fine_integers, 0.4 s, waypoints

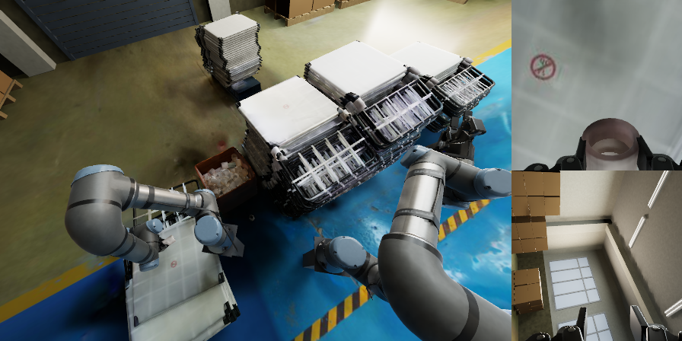R 452 -609 1111, 93 -18 32, -33 0 94, 43. L -64 669 483, 5 -11 -99, 59 80 -6, 45. Camera -116 -2 1587, 49 14 -86, 15 -99 -8
45180,-60874,111125,10632,8194,12421,4256,-6398,66867,48314,9557,29076,-1332,4486

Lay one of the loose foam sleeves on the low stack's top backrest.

45187,-60864,111118,10633,8194,12424,4230,-26857,63131,48438,-206,29480,-203,477
